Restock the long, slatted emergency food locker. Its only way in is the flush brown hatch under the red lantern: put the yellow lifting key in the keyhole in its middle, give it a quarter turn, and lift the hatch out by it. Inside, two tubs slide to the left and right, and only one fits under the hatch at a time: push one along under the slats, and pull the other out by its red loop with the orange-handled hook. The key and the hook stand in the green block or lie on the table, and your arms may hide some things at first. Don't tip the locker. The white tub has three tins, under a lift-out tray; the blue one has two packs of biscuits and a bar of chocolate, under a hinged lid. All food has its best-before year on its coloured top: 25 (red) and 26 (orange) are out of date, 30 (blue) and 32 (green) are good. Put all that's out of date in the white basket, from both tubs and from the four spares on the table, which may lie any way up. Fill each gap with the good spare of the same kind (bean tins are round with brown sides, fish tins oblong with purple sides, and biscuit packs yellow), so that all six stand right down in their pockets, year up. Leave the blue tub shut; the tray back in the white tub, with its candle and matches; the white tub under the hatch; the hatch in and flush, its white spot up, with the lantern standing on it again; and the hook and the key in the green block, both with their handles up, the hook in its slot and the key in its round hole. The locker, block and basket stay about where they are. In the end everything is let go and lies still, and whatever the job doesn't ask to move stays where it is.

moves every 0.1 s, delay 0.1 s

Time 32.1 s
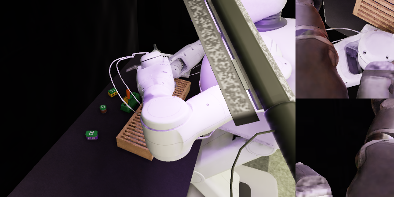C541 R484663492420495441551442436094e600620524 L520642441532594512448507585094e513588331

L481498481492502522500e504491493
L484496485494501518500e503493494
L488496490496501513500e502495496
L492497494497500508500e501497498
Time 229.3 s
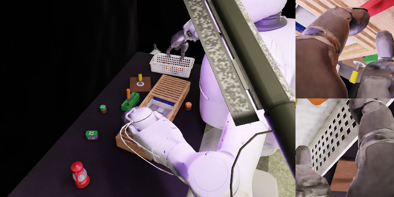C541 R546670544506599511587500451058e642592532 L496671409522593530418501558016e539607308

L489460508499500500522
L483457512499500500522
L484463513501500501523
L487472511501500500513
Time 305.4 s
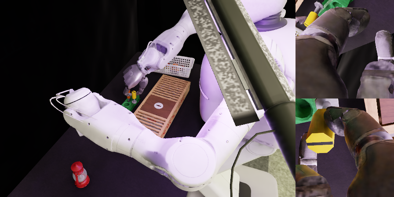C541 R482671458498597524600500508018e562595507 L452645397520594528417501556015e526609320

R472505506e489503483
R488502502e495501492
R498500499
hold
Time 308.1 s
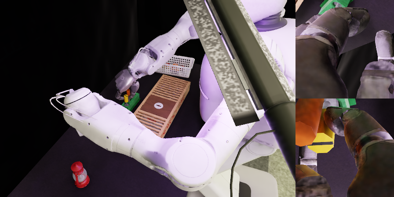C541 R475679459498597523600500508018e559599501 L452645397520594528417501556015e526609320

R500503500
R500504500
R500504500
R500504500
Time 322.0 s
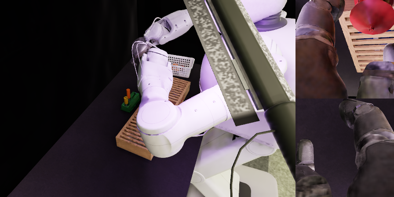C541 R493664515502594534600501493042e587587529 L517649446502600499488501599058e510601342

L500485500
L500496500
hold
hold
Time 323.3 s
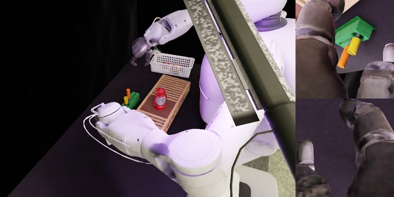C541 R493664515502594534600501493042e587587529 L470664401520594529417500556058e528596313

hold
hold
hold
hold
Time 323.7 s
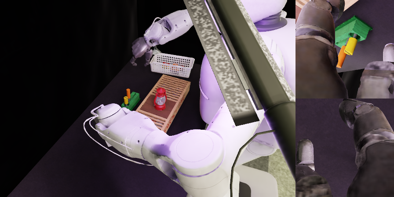C541 R493664515502594534600501493042e587587529 L470664401520594529417500556058e528595313

hold
hold
hold
hold
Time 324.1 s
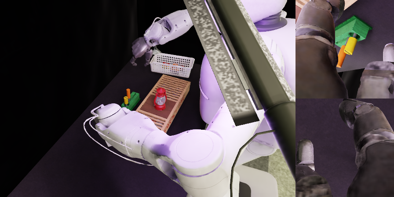C541 R493664515502594534600501493042e587587529 L470664401520594529417500556058e528595313

hold
hold
hold
hold
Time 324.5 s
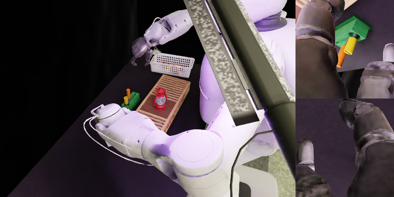C541 R493664515502594534600501493042e587587529 L470664401519594529417500556058e528595313

done
